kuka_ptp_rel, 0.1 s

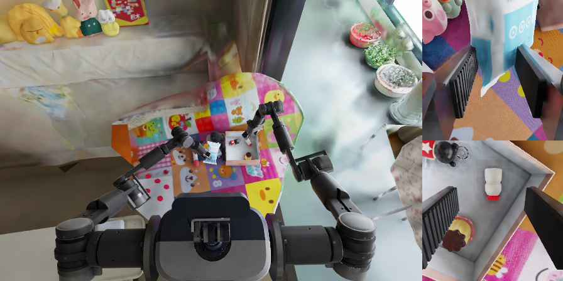R joints -43 88 71 -50 15 85 -17, 659 -218 115, 17 4 -98, 49 -87 5, 56. L joints -124 -95 144 -67 -37 72 -23, 545 35 79, 5 -39 -92, -45 -83 32, 32. Camera -98 -9 1417, 49 1 -87, -1 -100 -2

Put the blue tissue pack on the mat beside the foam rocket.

R: GRIP(57.6)
L: PTP_REL {A1 -0.31, A2 0.07, A3 -0.01, A4 -0.73, A5 -0.14, A6 0.75, A7 -0.47}
L: GRIP(0.0)
